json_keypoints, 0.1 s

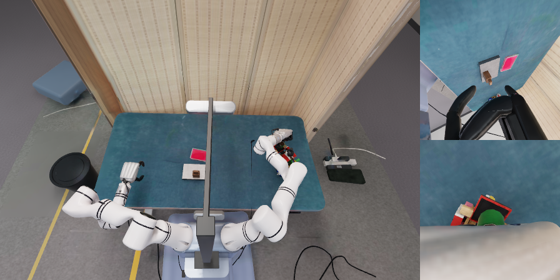R 521 -452 208, 1 -2 -100, 84 -54 2, 38, tips -26 93 125, -43 123 147, -35 73 84, -48 74 69, -61 80 56. L 349 352 213, 31 -64 -70, 90 -4 44, 46, tips 30 86 121, 52 128 139, 44 73 82, 57 75 69, 70 80 55. Camera -156 -2 1303, 54 -1 -84, -1 -100 1
{"right": {"points": [520.1, -449.1, 328.0, 497.0, -436.0, 207.5, 545.9, -467.1, 208.7], "thumb": [-25.7, 92.9, 124.8], "index": [-42.8, 123.4, 147.4], "middle": [-34.9, 73.5, 83.9], "ring": [-47.6, 74.4, 69.1], "little": [-61.5, 80.5, 55.8]}, "left": {"points": [311.7, 429.5, 296.7, 378.8, 351.2, 227.0, 319.3, 353.7, 198.2], "thumb": [30.4, 86.4, 121.3], "index": [52.4, 128.3, 139.1], "middle": [44.4, 73.2, 82.3], "ring": [57.3, 75.1, 68.6], "little": [69.9, 80.4, 54.5]}}

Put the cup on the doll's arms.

{"right": {"points": [519.3, -449.2, 321.8, 512.0, -446.3, 201.6, 528.9, -457.0, 202.0], "thumb": [-25.8, 92.8, 124.9], "index": [-42.8, 123.0, 147.3]}, "left": {"points": [311.9, 429.6, 296.8, 380.6, 351.0, 228.1, 317.8, 353.8, 197.6], "thumb": [30.4, 86.5, 121.2]}}
